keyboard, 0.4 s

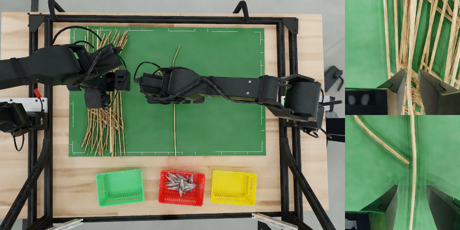R 25 683 82, -3 100 0, 100 3 2, 29. L -201 634 119, 7 100 1, -100 7 0, 13. Camera 703, 3 100 3, 100 -3 0

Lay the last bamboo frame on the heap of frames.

R> a1 r9 w1 L> r10 z2
